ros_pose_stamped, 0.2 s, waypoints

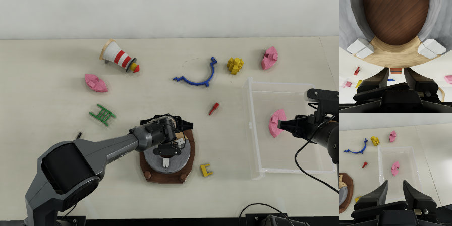R 252 -359 228, 51 -14 -85, -18 -98 5, 36. L 337 -9 42, 47 -6 -88, 8 100 -3, 35. Camera 9 -10 834, 42 -1 -91, -1 -100 0
right_pose: {position: {x: 0.2525, y: -0.3592, z: 0.2283}, orientation: {x: 0.958, y: -0.082, z: 0.270, w: 0.048}}
right_gripper: {position: 0.0365}
left_pose: {position: {x: 0.3368, y: -0.0093, z: 0.0421}, orientation: {x: 0.037, y: 0.969, z: -0.024, w: 0.241}}
left_gripper: {position: 0.0354}

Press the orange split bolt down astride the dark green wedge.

right_pose: {position: {x: 0.2607, y: -0.3312, z: 0.2168}, orientation: {x: 0.971, y: 0.024, z: 0.234, w: 0.047}}
right_gripper: {position: 0.0413}
left_pose: {position: {x: 0.3367, y: -0.0088, z: 0.0466}, orientation: {x: 0.035, y: 0.969, z: -0.026, w: 0.244}}
left_gripper: {position: 0.0405}
